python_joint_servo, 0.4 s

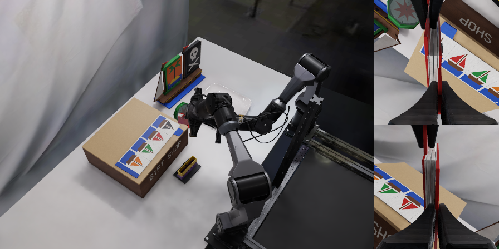R joints 72 102 -49 56 -58 -58, 284 71 239, 89 45 -7, 44 -80 41, 3. L joints -38 79 -76 17 63 102, 303 126 298, 55 -12 -82, -44 80 -41, 3. Camera -109 693 1158, 36 -49 -79, -81 -59 0
right.servo_j([1.249, 1.781, -0.853, 0.986, -1.019, -1.014])
right.gripper.move(0.003)
left.servo_j([-0.672, 1.373, -1.320, 0.291, 1.102, 1.786])
left.gripper.move(0.003)

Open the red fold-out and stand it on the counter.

right.servo_j([1.025, 1.612, -0.682, 0.509, -0.775, -0.767])
right.gripper.move(0.000)
left.servo_j([-0.713, 1.242, -1.102, 0.363, 0.986, 1.864])
left.gripper.move(0.000)
